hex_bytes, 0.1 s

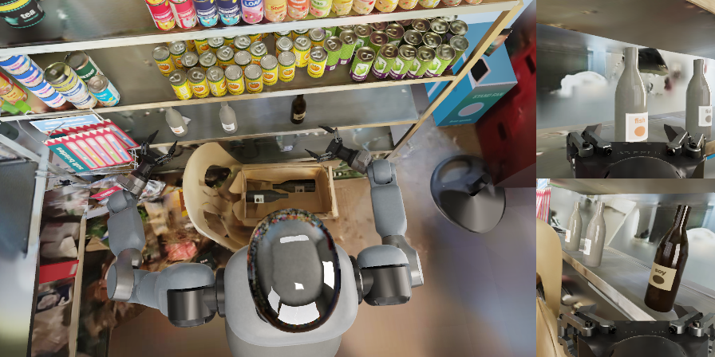R 147 1215 565, -82 17 55, 52 -19 83, 103. L -402 1185 560, 50 -7 87, 87 0 -50, 86. Camera 951, -2 95 31, 100 2 0

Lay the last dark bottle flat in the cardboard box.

82084E8207FC8648690008008008008008008002B6
